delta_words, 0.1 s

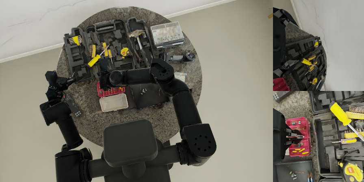R -164 1208 127, 0 100 0, 99 0 11, 2. L -407 1126 196, 9 59 80, 99 -2 -10, 107. Camera 1270, 0 100 7, 100 0 0

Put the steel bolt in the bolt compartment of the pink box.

R down 2 near 1 tipaway 0 close 2
